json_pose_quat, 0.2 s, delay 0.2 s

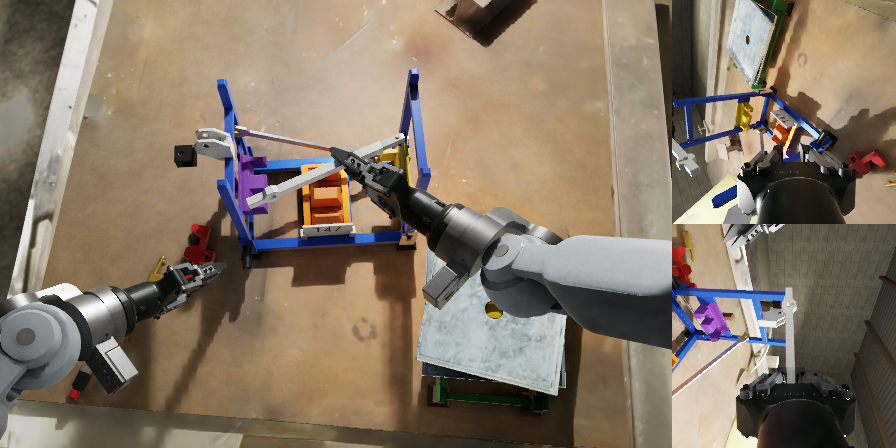R 523 87 359, 56 81 -17, 4 18 98, 12. L 380 253 227, 52 -52 -68, -37 58 -73, 25. Camera 156 56 1149, 32 3 -95, 8 -100 0
{"right": {"position": [0.523, 0.087, 0.359], "rotation": [0.213, 0.200, 0.737, 0.609], "gripper": 0.012}, "left": {"position": [0.380, 0.253, 0.227], "rotation": [0.178, -0.287, 0.870, -0.359], "gripper": 0.025}}

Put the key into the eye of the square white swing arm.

{"right": {"position": [0.562, 0.153, 0.358], "rotation": [0.271, 0.266, 0.677, 0.631], "gripper": 0.000}, "left": {"position": [0.407, 0.325, 0.211], "rotation": [0.216, -0.383, 0.819, -0.368], "gripper": 0.026}}
